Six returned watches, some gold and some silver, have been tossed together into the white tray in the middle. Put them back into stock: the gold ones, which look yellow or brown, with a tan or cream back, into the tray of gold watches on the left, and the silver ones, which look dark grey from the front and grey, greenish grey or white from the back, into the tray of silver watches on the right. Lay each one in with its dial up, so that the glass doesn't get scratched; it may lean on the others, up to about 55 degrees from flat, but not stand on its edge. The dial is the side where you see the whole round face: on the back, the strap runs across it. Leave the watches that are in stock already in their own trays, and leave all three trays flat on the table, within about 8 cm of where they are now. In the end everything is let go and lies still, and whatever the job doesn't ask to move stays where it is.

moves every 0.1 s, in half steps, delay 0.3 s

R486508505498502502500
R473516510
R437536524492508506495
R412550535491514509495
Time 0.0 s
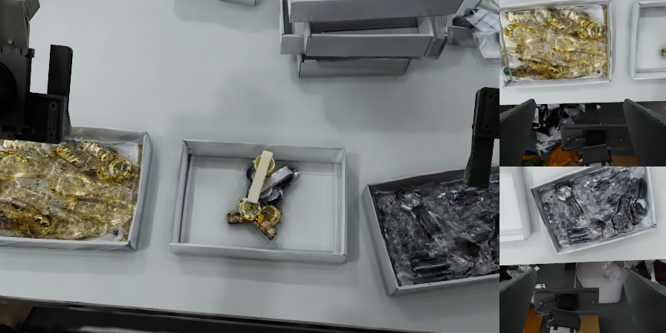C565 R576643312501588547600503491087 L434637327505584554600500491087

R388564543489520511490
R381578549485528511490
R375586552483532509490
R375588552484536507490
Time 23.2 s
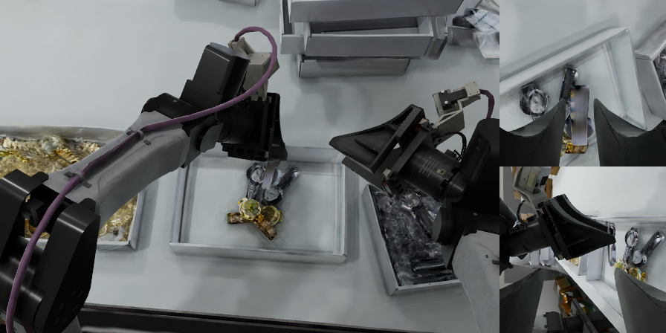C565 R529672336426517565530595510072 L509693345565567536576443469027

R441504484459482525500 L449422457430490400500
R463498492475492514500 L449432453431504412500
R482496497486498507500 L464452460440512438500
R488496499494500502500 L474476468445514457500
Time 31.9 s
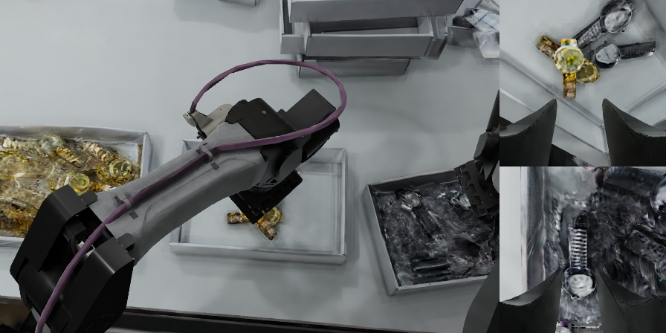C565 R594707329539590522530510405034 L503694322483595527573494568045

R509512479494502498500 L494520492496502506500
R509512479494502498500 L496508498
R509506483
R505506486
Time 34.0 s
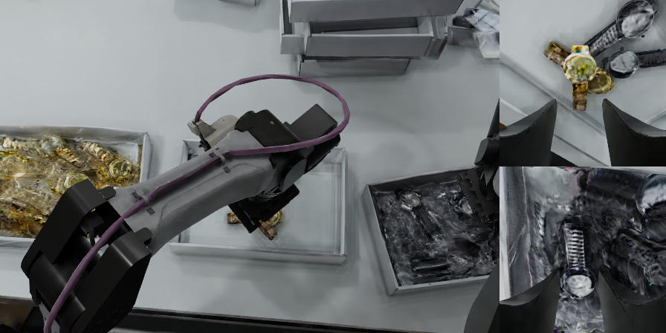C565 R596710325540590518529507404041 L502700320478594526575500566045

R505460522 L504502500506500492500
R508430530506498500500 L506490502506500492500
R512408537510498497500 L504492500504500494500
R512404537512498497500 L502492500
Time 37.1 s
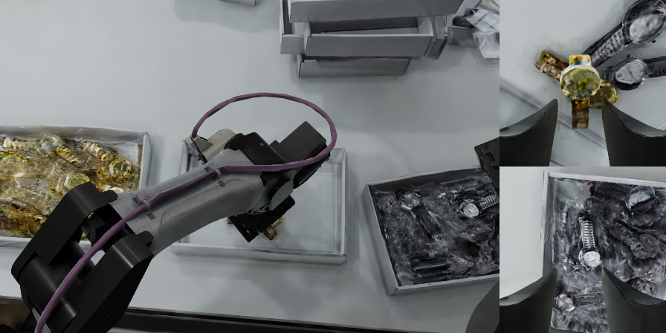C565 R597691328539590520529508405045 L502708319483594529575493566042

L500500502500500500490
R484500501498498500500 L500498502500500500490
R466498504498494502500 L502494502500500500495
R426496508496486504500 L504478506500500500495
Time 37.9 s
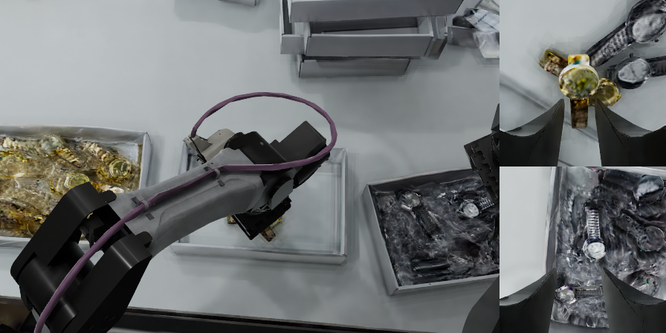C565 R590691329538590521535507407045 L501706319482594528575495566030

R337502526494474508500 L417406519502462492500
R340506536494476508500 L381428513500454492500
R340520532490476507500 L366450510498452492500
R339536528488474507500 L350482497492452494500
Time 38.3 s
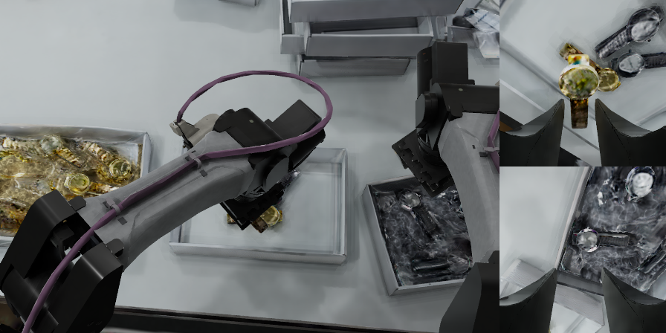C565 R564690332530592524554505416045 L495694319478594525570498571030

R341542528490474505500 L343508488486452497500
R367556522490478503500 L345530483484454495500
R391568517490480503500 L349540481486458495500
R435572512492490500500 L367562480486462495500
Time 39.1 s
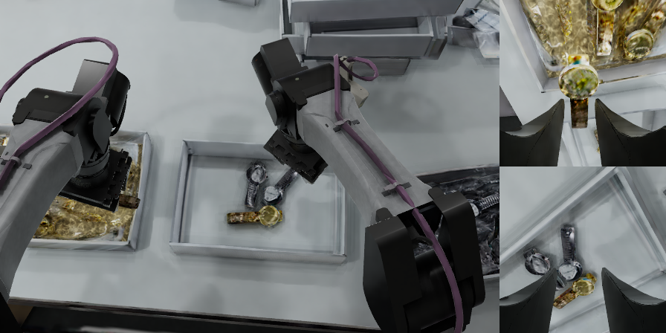C565 R521699340517595527577504437045 L446690320472596508518497598030

R495538488490502497500 L493566482488496495500
R495536488490502497500 L501548484488500495500
R495534488490502497500 L501538484488500495500
R495534488490502497500 L501528486490500495500
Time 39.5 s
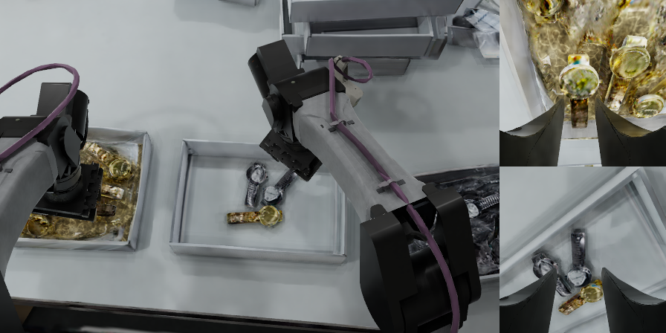C565 R520701341516594529578506437045 L437701320472596506506496600030

R495528490492502496500 L501526486490500497500
R498516492 L501524486490502497500
R502506496 L501524486490502497500
R504502496 L501520490492502496500
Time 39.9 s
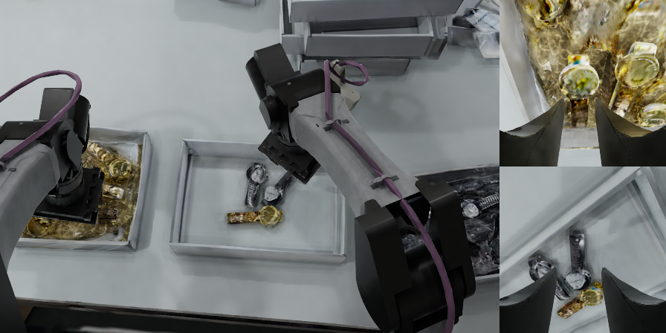C565 R519704341517595527577504437045 L437703319473596504506497600030

R504502496 L502512494
L502504498
hold
hold
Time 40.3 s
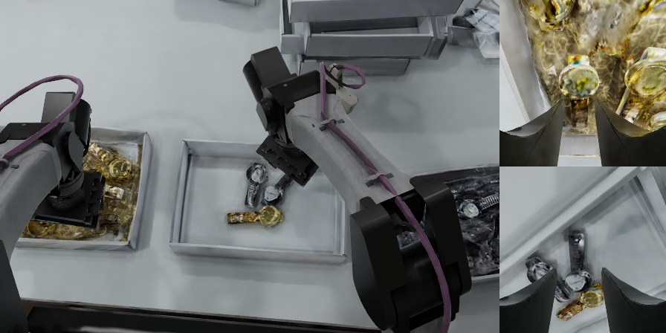C565 R519705340518595526577503436045 L437706318474597501506501600030

hold
R500506502 L500500500500500500514
R498512502 L500500500500498500511
R496524504500498500500 L500498500500498500507
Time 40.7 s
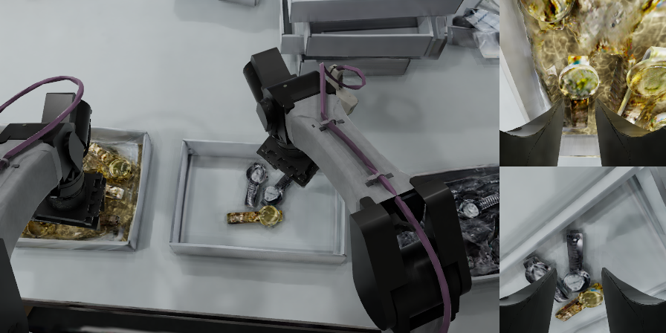C565 R519705340518595525577503436045 L437706318474597501507501600030

R492536506 L498496502
R492538506 L498482506
R494534502 L499470512
R494522504 L499442522
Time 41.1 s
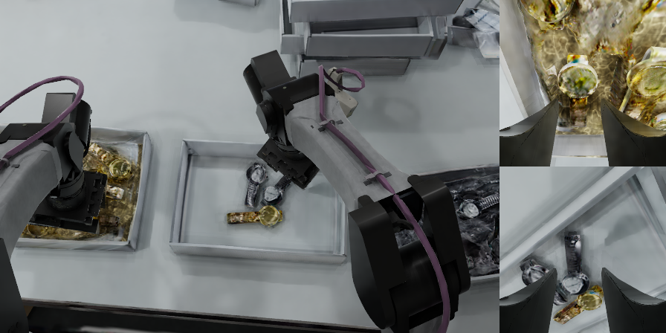C565 R519708340518595524577502436045 L437706318474597501507501600041

R494514506 L500418532508500500500
R494506506 L500412532510500499500
R494504506 L500416526510500499500
R494502506 L501434522510500501500
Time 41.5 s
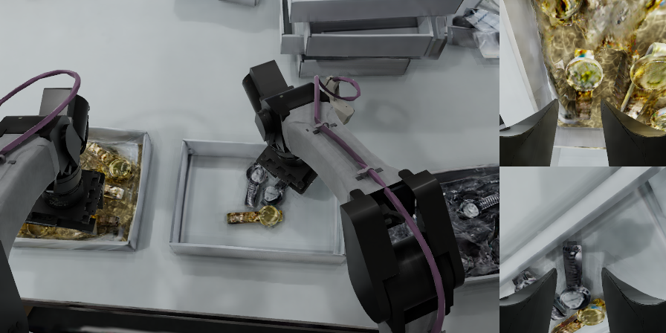C565 R519713339518595524577501436045 L437702317475597497507505600041

R494502506 L501450520512500501500
R494502506 L501464516510500501500
R496502504 L501470514510500501500
L501472514510500501500
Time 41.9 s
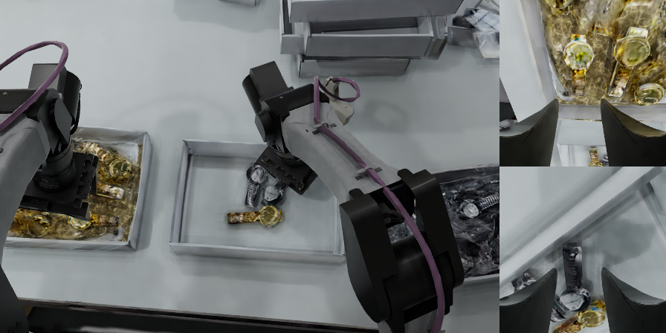C565 R519713339518595524577501436045 L437693319475597497507505600041

L501474514510500501500
L501474514510500501500
L501474514510500501500
L501478512510500501500
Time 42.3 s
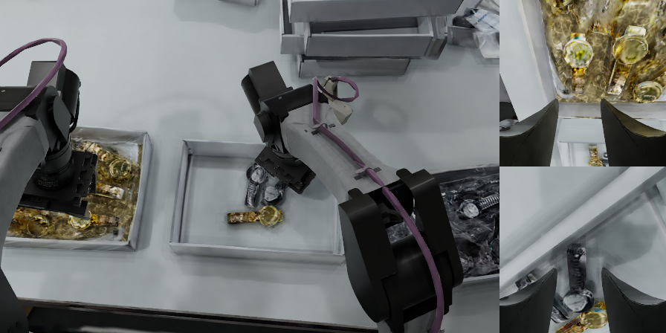C565 R518713340518595525577502437045 L437692319475597497507505600041

L500484508506500500500
L500492504
hold
hold
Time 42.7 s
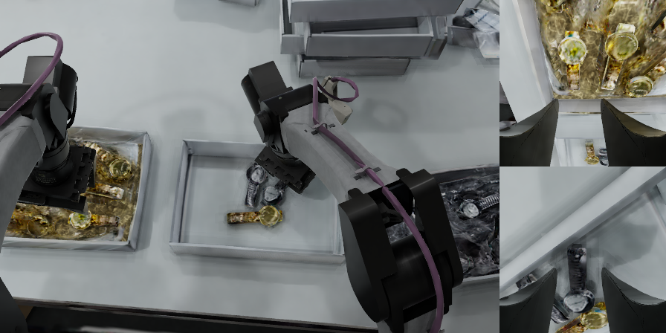C565 R518713340518595525577502437045 L437689320475597500507502600041

hold
R500498500500498500495 L500496502502510498500
R500498500500500500495 L500490504502520494500
R500498500500500500490 L503474510507548486500
R500500500500500500490 L503462514511570479500
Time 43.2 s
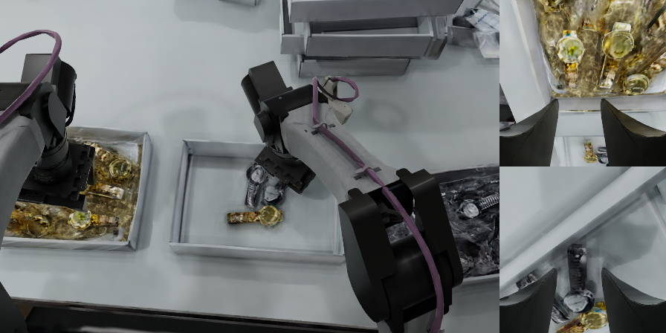C565 R518713340518595525577502437044 L437688321475597501507501600041

R500500500500500500490 L503450516517594477500
R500500500500500500490 L507444520523612479500
R500496502500500500490 L507444520529622484500
R498494502500500500490 L509444519533626488500
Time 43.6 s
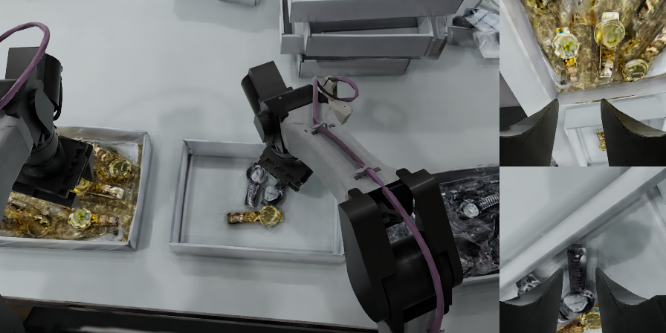C565 R518713340518595525577502437031 L436685322482598508527497596041

R496476508500498500490 L509444519540626496500
R495460512500498500495 L509444521548626501500
R501426514500488502495 L509448519551616507500
R507398516502478506495 L507450520549606511500
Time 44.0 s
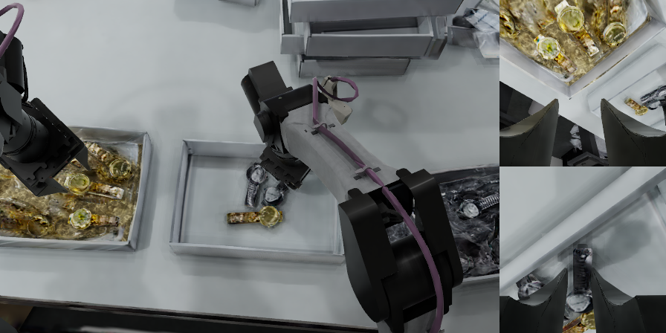C565 R518713340518595525577502437023 L435676326499596527572482567041

R538384502500456508505 L505462516539582510500
R565370488501438512500 L505474516531560508500
R604376472503422514500 L503484512520538503500
R627394454507410514500 L503490510514522501500
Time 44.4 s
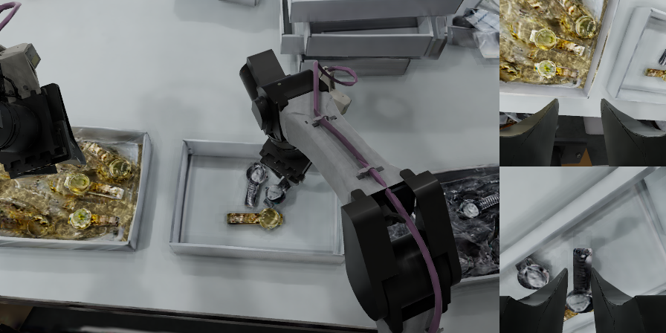C565 R519707339517596521582497443023 L435668329516589543596475516041

R638442435506400508500 L502492508510512499500
R638480431510396505500 L502494508508508498500
R622520436510408503500 L502494506506506498500
R607542443512422503500 L500496508506506498500
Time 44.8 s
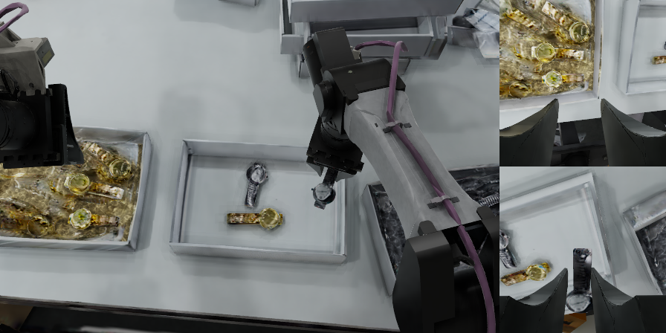C565 R536692334505597523596502473023 L435667330522586547597477496041

R572556460510446501500 L500496506504504498500
R544560471510466503500 L500498504
R519542487508482504500
R504524492506490504500
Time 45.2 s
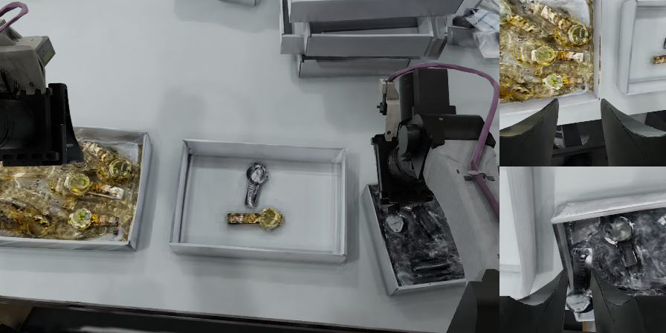C565 R558699324495597525599503510023 L435666331523584548597477493041

R500504502508496504500
R500498502506498504500
R500494500504500504500
R500492500504500506500
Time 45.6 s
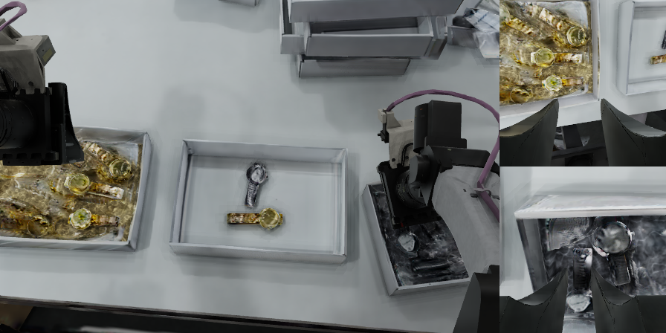C565 R562708321492596526598502521023 L435666331524584549597476492041

R500492500504500506500
R500492500504500506500
R500492500504500504500
R500492500
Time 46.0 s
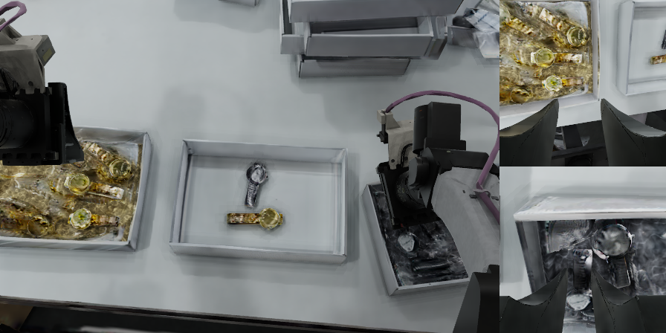C565 R562709322492596526598502522023 L435666331524584549597476492041

R500492500
R500492502
R500492504
R500494504
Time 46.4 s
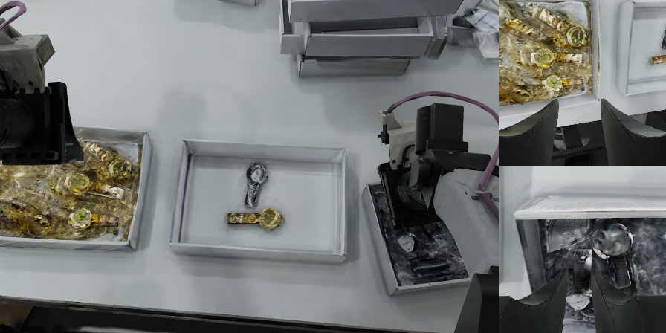C565 R562709321490596527597504522023 L435666331524584549597476492041

R502494504
R502496502
R500496502
hold
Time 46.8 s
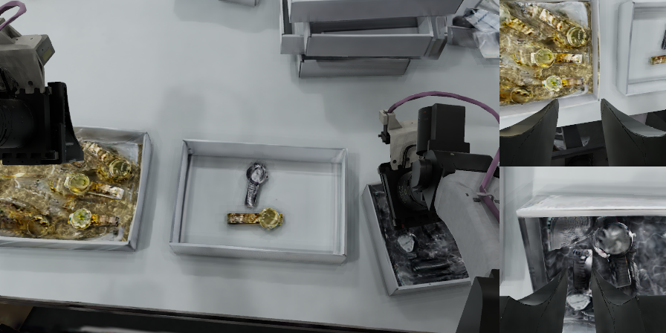C565 R561708321490596528597504522023 L435666331524584549597476492041

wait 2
R500498502500500500514
R500498502500500500511
R500496504500500500507
R500496504
R501482510
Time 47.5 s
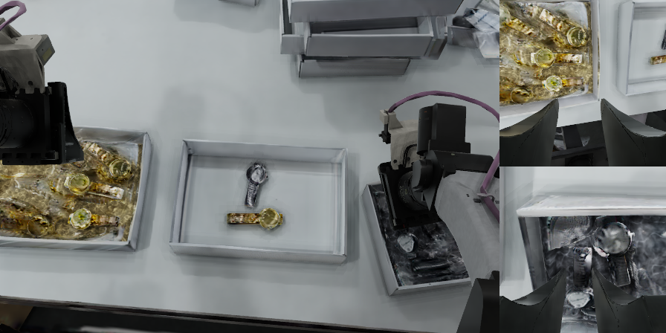C565 R561708321490595528597504522030 L435666331524584549597476492041

R501468514
R499442522
R495426524504502500500
R468422528504510500500
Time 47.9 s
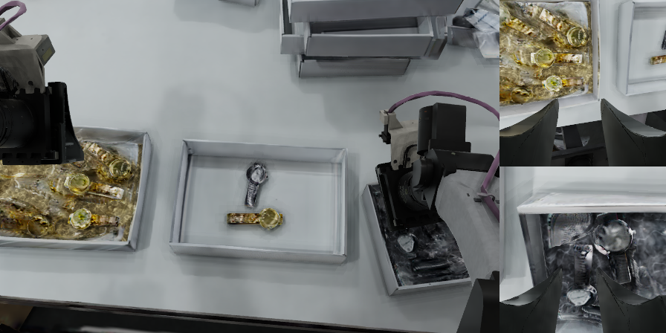C565 R561707321490596527597504522034 L435666331524584549597476492041

R444426531502518500500
R398446536500528498511
R372468540498540498511
R354496541494550498507
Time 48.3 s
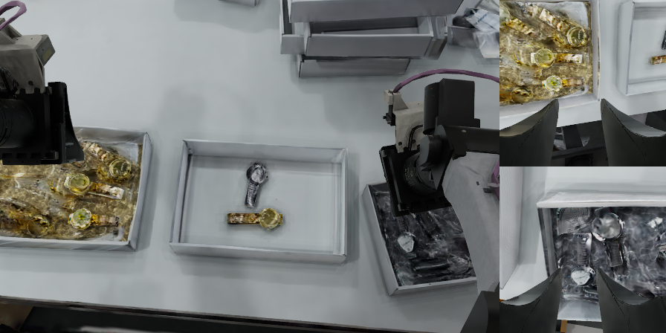C565 R559696323489596526598505521034 L435666331524584549597476492041

R352516539492560496500
R354528541496562496500
R354532545502562496500
R372548542506550496500
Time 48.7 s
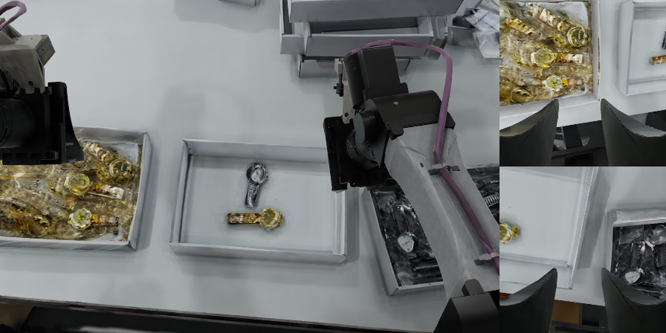C565 R536689329492596528599506511045 L435666331524584549597477492041

R386564537506540494500
R426574529504528494500
R452578527504518494500
R481562517504512494500
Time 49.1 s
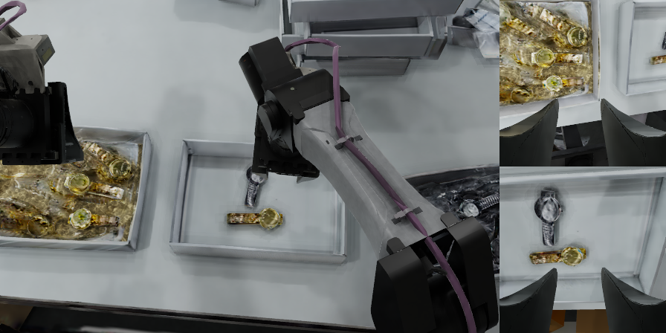C565 R512693334498596528599505490045 L435666331524584549597477492041

R494550508502508494500
R502540498498506492500
R506538494495504490500
R506536494495504490500
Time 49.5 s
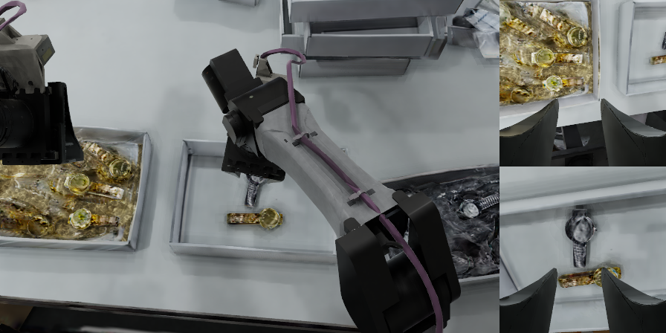C565 R503701338499595532598507483045 L435666331524584549597477492041

R506536494495502490500
R504536494495502490500
R504536494495502490500
R504532494496502492500
R504520494496502494500
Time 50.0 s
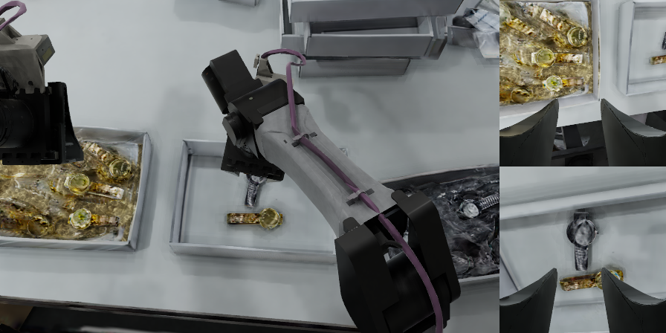C565 R503701339499595532598507482045 L435666331524584549597477492041

R502508498
hold
hold
hold
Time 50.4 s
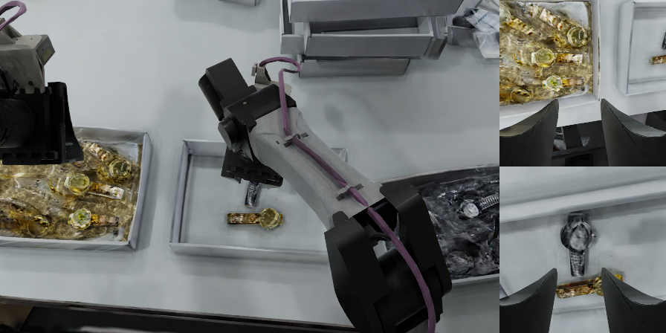C565 R504705338503595530598503481045 L435666331524584549597477492041

R498506500
R498512500
R496524500
R496534500
R498538496
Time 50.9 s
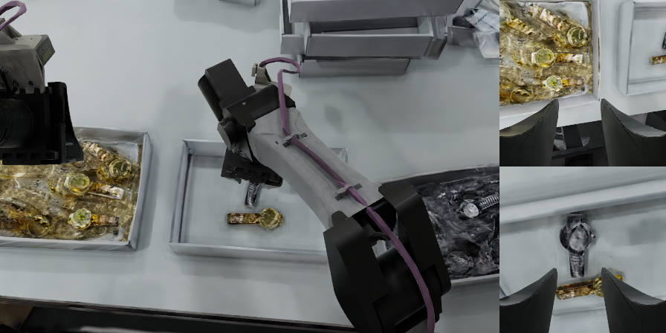C565 R504706338504595530598502481045 L435666331524584549597477492041

R502536494
R502526496
R502516498
R500508498
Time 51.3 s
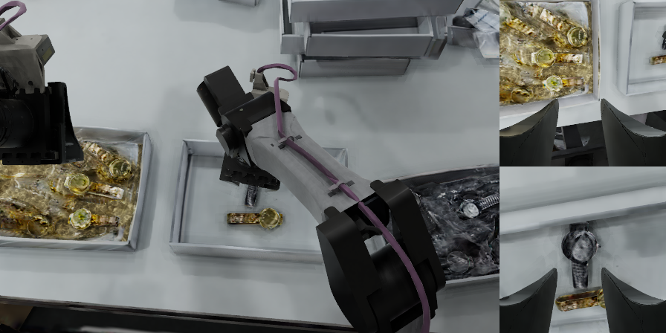C565 R503711338503595530598503481045 L435666331524584549597477492041

R500504500
hold
hold
hold
